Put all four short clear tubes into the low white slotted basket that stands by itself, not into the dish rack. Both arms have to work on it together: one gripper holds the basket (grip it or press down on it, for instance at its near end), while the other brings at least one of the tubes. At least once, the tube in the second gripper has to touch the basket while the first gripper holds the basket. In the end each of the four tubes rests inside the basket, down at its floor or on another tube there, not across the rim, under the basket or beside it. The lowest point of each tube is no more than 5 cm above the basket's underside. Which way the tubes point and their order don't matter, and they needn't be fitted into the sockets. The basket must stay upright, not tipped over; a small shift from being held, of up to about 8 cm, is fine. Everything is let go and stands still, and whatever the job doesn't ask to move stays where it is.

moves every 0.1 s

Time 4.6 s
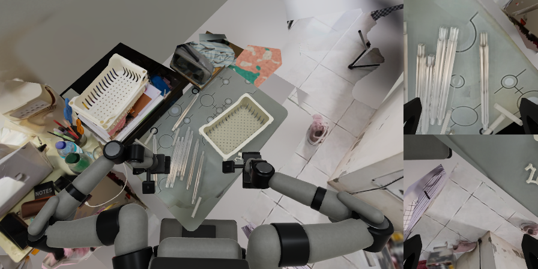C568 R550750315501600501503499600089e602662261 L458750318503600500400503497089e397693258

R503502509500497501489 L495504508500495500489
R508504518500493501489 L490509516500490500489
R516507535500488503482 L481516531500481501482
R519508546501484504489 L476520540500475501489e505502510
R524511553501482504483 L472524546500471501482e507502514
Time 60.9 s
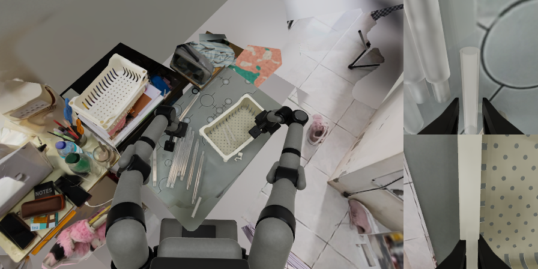C568 R570775371483598494434493575009e568698297 L475785373503599512403500524021e451694302

L500503499500500501487
L500503499500500501487
L501503499500500500493
L502503498
L502503498
L502503498
L502497498
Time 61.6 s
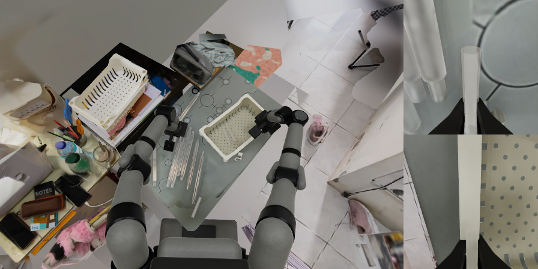C568 R570775371483598494434493575009e568698297 L474785373502599513403499524010e451694302

L502491498
L501492498e495492500
L495494501e499492501
L493496504
L496495504
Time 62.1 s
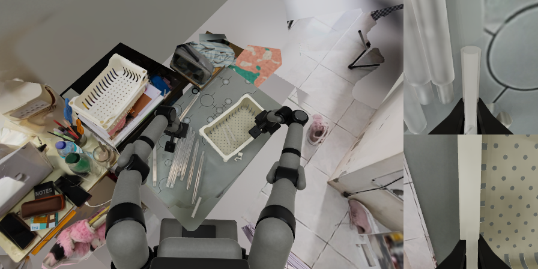C568 R570775371483598494434493575009e568698297 L476785371503599512403500525010e450693302

L497496503
L498495504
L499496503
L499497502
hold
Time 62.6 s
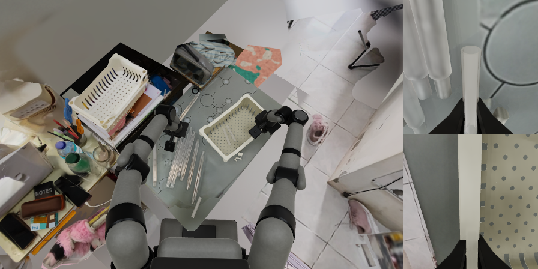C568 R570775371483598494434493575009e568698297 L475784372502599512403499524010e450691302

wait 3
L500489500
L500479500
L504462500499498501500
L508452499499495501500
L525452498497490500500
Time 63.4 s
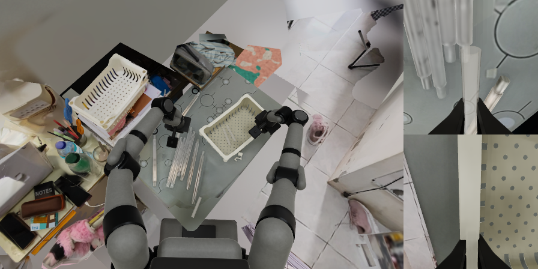C568 R570775371483598494434493575009e568698297 L480768371503599510402501519010e445685302

L535459497496485500500
L547475496495481499500
L554484494494481498500
L558493493494480497500e518508504
L557499493494480497500e519514503
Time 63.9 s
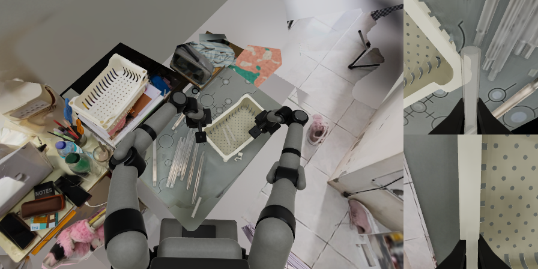C568 R570775371483598494434493575009e568698297 L500757370503600504401503488010e450680304

L558511490493480495500
L558520489493481495500
L550533490494484495500
L540544492495486496500
L525547494497491497500
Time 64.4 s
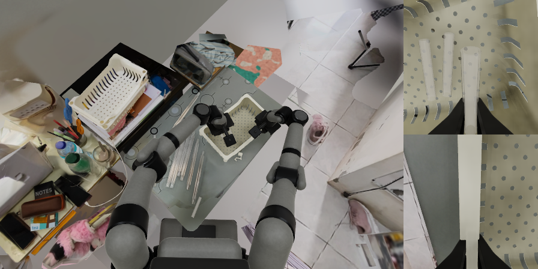C568 R570775371483598494434493575009e568698297 L525771367509600497410507456010e465690304

L517543494498496498500
L511531495
L511523493e517512497
L509515494
L506513495
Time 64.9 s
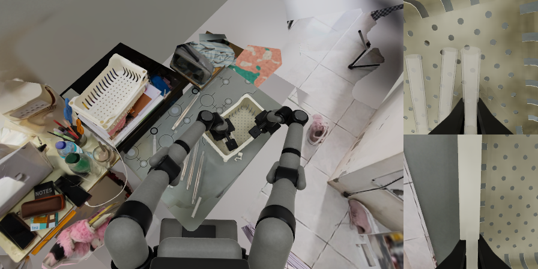C568 R570775371483598494434493575009e568698297 L527783367510599498412508454010e474695303

L504509494
L504505495
L503503495
L501504496
L501503496
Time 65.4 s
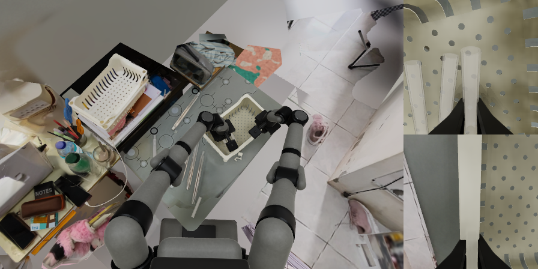C568 R570775371483598494434493575009e568698297 L528783366511599497412508454010e475696303

L501503497
L500503497
L499503498
L500503498
L500502498
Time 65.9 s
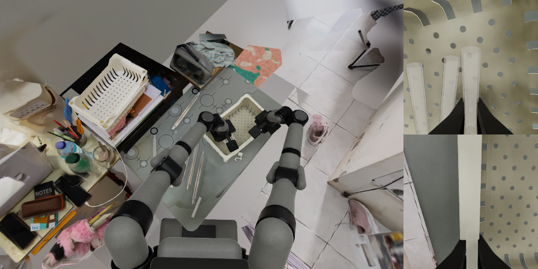C568 R570775371483598494434493575009e568698297 L528784366511599497411508454010e475696303

L499503498
L500502498
L500502498
L499502498
L500502499
hold
L499502499
hold
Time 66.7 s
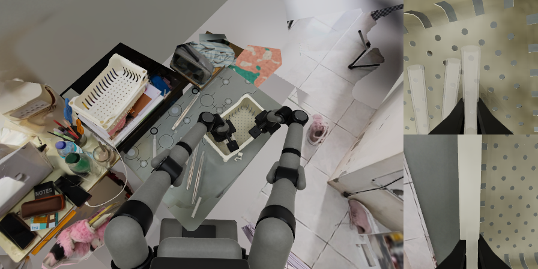C568 R570775371483598494434493575009e568698297 L529784366511599497412509454010e476696302

hold
L499500499500500500511
L499500500500500500511
L498486504501499500507
L499475504
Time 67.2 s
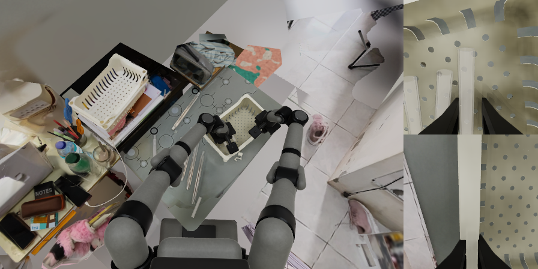C568 R570775371483598494434493575009e568698297 L529784362511599494411507454020e473694303

L498455503502501501500
L497440504504502500500
L492439489504506502500e445473502
L484445477504507503500e441474498
L477463460504510504512
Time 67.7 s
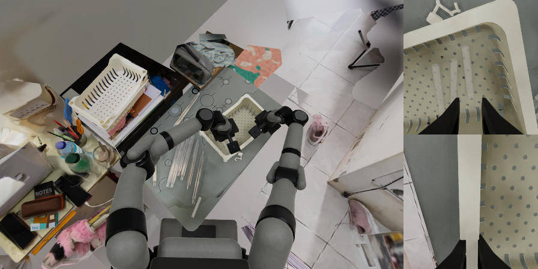C568 R570775371483598494434493575009e568698297 L527760355510599497408508463022e454682303

L474475453505511505512
L476484449505512504507
L479490448505513503500
L478499446505513504500
L479502446506513503500e471487484
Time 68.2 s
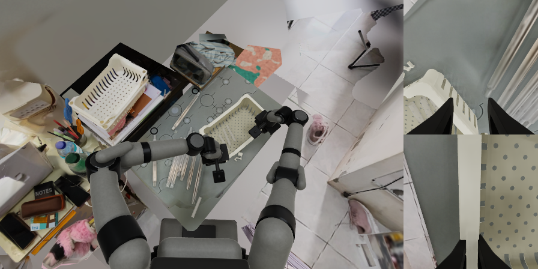C568 R570775371483598494434493575009e568698297 L515756328503600504401503485031e435670297

L480504446506514502500e473491483
L480506445505513502500
L480511443504513502500
L483509447505513501500
L483511448506513501500
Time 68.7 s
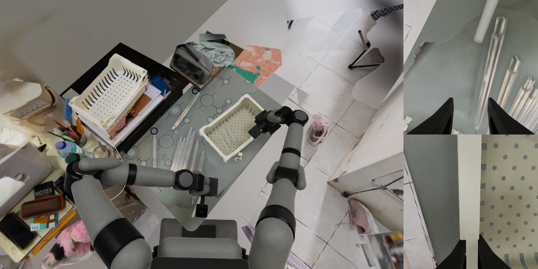C568 R570775371483598494434493575009e568698297 L505762301501599513400500510031e425668290

L483514448505513501500
L487514456504511500500e491505491
L490513464503509500500e493509493
L494510473502505500500
L494508476500504500500
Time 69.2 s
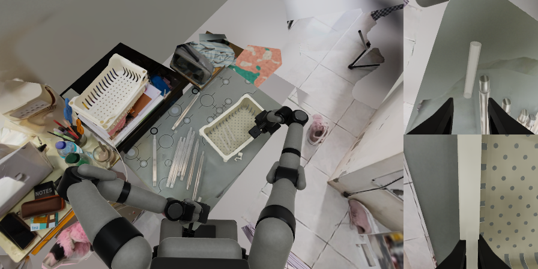C568 R570775371483598494434493575009e568698297 L498770284503598519403498526031e422670287

L499502489
L501499493
L502498496
L501498496
L501498496
L501498496
L501498497
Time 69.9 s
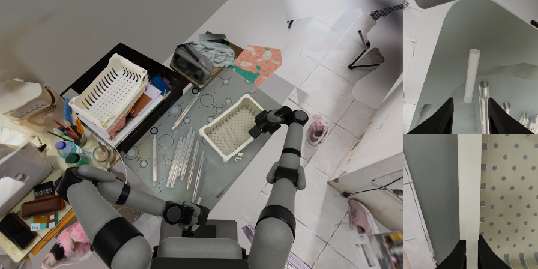C568 R570775371483598494434493575009e568698297 L498770282503598520404497527031e422670287

L501499498
hold
hold
L501508503500504500500
L502516508501508500500
L501527511501508500500
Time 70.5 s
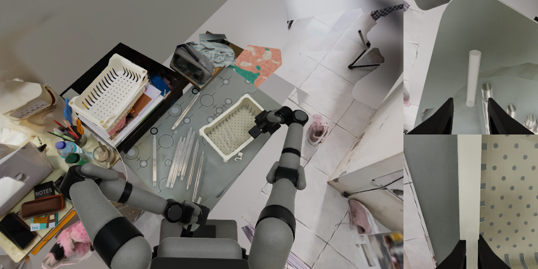C568 R570775371483598494434493575009e568698297 L498773283504598520405498531031e423671288

L503532511501506500500
L504528506500504500500e503526502
L505520504e500523499
L504513502
L498512504
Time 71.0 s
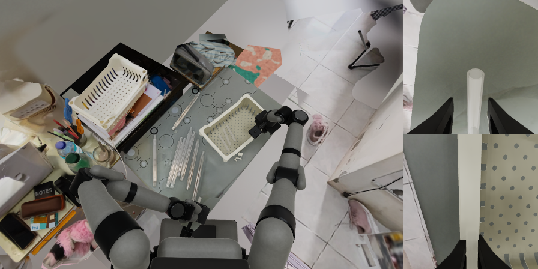C568 R570775371483598494434493575009e568698297 L499784286505598520407498536031e425680289

L501506503
L502502502
L502501502
L502501502
L502501503
L502501502
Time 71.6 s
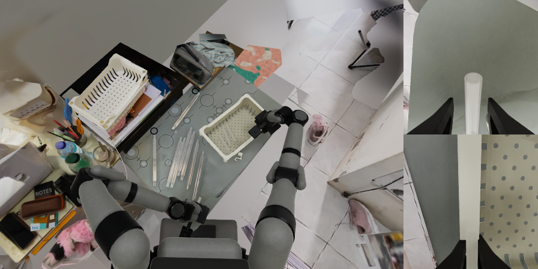C568 R570775371483598494434493575009e568698297 L498786286505598520407497537031e425681289

L502501502
L502501502
L502501502
L502500502
L502501502
L502501502
L502501502
L502501502500500499477
L502501502500500499477
L499500503500500500489
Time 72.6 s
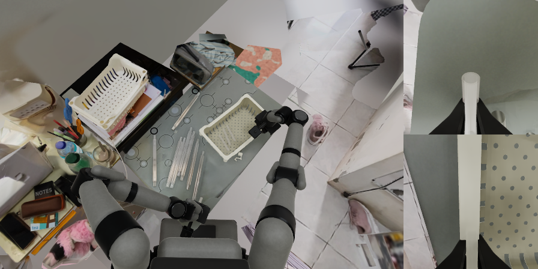C568 R570775371483598494434493575009e568698297 L500786286506598520407498537010e426681289

L498500501
hold
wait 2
L500495500
L501489500
L500490500
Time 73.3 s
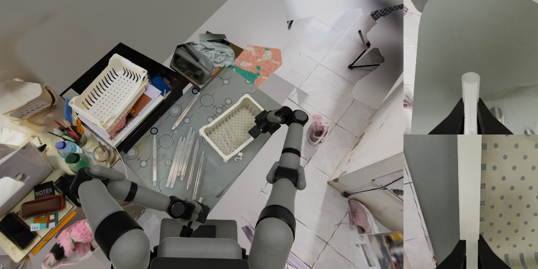C568 R570775371483598494434493575009e568698297 L499785286506598519407498537010e425680289

L502494501
hold
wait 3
L500487501
L501476503500499501500
L507468521500493501500
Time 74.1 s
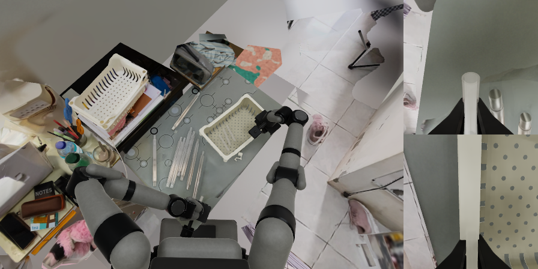C568 R570775371483598494434493575009e568698297 L501777287505598518406499535010e425676289

L511467537499487502500
L515469550498483502500
L516475550496482503500
L516481553496481503500e513511512
L519482552496481502500e516516513
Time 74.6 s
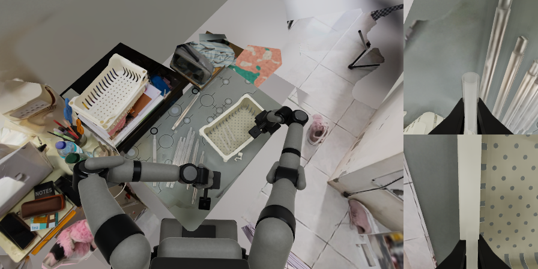C568 R570775371483598494434493575009e568698297 L508762314496599515400495504010e429674293

L520486549494480501500
L520487548494480501500
L523487552495480501500
L523490552495480501500
L524501551494480500500
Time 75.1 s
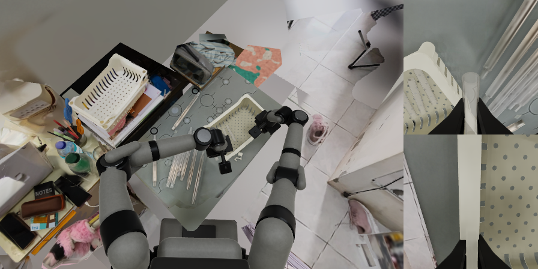C568 R570775371483598494434493575009e568698297 L518755342490599504405492469010e443680300

L524511550494480499500
L521531538495484499500
L519545529496488499500e554519505
L515551514497493499500e547518500
L513547507498496499500
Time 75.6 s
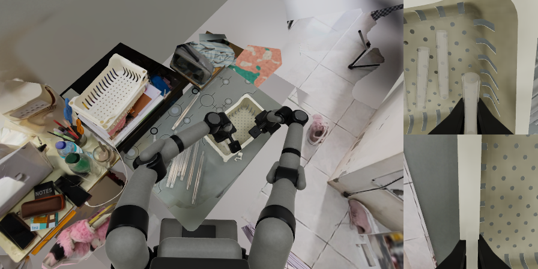C568 R570775371483598494434493575009e568698297 L523772360490599495416489447010e465688304

L511536500
L509529496
L507518497
L505513498
L504507498
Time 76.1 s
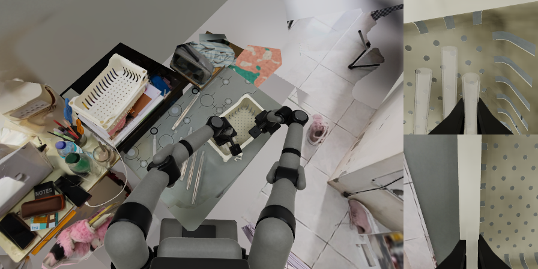C568 R570775371483598494434493575009e568698297 L525782360491599495416489447010e474692302

L503504498
L502502498
L502502498
L502503499
L503502498
L501502498
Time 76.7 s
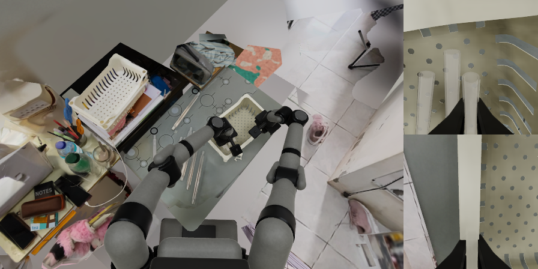C568 R570775371483598494434493575009e568698297 L525782360491599495416490447010e475692302

hold
hold
hold
R500500500500500500535 L500501499500500500510
R500500500500500500535 L500500500500500500510
R500491500500500500523 L499487501501500500507
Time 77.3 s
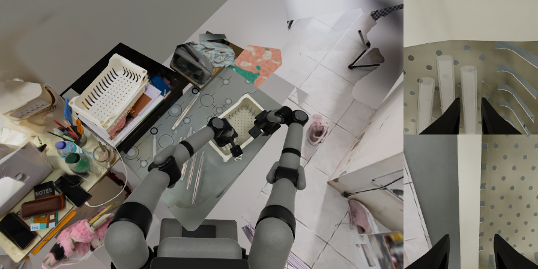C568 R570775371483598493434494575041e568695297 L526783359492600494415490448019e473692302

R500482500500500500505 L499473502
R501464502e491431518 L495454501
R507445509503502500500 L490442501
R503445512504500500500 L484450490502500500500
R496457507 L479464481503499499500
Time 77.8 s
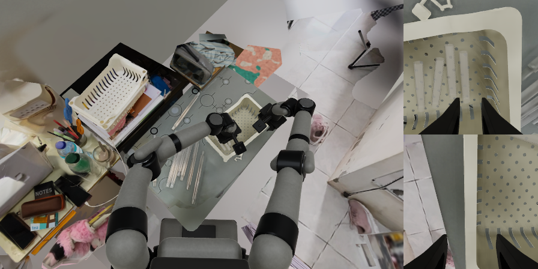C568 R572760371484598493434494575043e565673302 L527763355495600496415494448019e461684304

R495474501 L477483479
R497482500 L480492486502499500500
R497491500 L489495496
R497497499 L495496500
R497500499 L498497503
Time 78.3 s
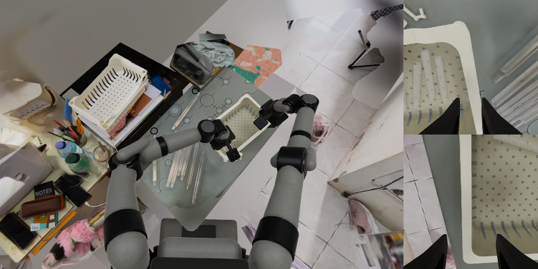C568 R571752371483598494435493575043e564667302 L521759347496600497415495448019e448681302

R498500499 L499497503
R498500499 L499497503
R498500499 L499498503
L499498502
hold
hold
